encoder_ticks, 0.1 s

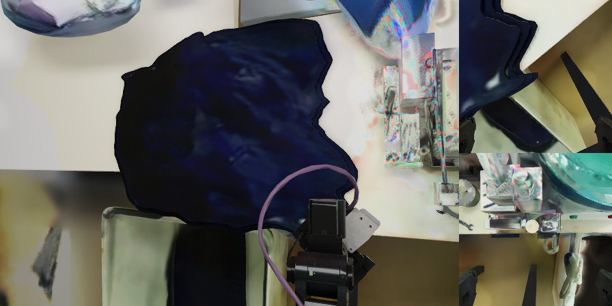R joints -12 74 91 -79 -7 -11, 271 -279 316, 48 1 -88, 0 -100 -1, 90. L joints 1 98 82 -74 -1 41, 309 249 155, 0 3 -100, -65 -76 -2, 89. Camera 440 191 875, 7 38 -92, 2 -93 -38
1906,2886,3079,1144,1973,1927,90,2057,3166,2980,1207,2033,2519,89

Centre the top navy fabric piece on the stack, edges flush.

1906,2886,3079,1144,1973,1927,90,2057,3165,2979,1185,2028,2520,89
